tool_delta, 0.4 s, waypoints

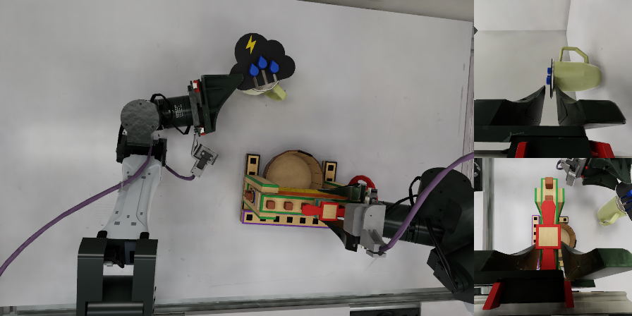R 251 531 -120, -81 58 8, 9 -1 100, 46. L 93 580 106, 99 -1 15, 0 100 3, 21. Camera 702, 16 98 -6, 99 -16 0

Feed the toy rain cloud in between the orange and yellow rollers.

R523499495500506499500 L501502501500500500501
